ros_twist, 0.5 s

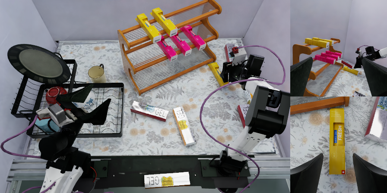R 450 -377 81, 80 23 -55, 28 -96 1, 56. L 168 187 362, 64 -51 58, -69 -71 13, 91. Camera -183 23 941, 50 1 -86, -1 -100 -2

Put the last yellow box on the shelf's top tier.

right_twist: {linear: {x: -0.002, y: 0.000, z: 0.001}, angular: {x: 0.01, y: 0.00, z: 0.00}}
right_gripper: {position: 0.056}
left_twist: {linear: {x: 0.000, y: 0.000, z: 0.000}, angular: {x: 0.00, y: 0.00, z: 0.00}}
left_gripper: {position: 0.091}
